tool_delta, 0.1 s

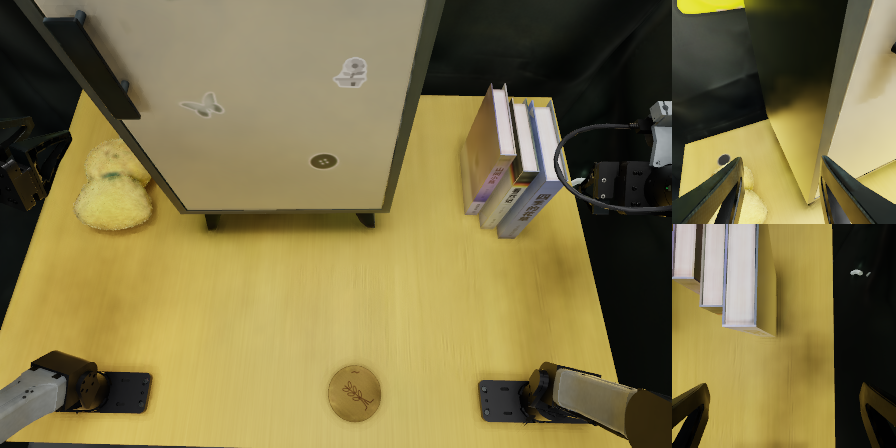R 406 542 294, -1 88 47, 100 2 -1, 98. L -352 423 307, 31 36 88, 93 5 -35, 51. Camera 855, 0 91 41, 100 0 0

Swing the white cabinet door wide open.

L549545459483533499498
